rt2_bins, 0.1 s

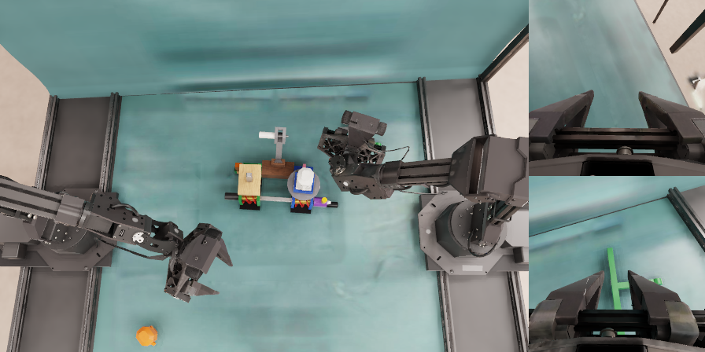R 239 -214 77, 77 -26 -59, -32 -95 -1, 29. L -119 95 158, -37 -63 -68, -91 38 15, 57. Camera -159 -6 1039, 28 2 -96, 1 -100 -1

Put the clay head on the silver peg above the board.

0 126 129 125 133 122 133 154 111 137 123 144 127 112 44
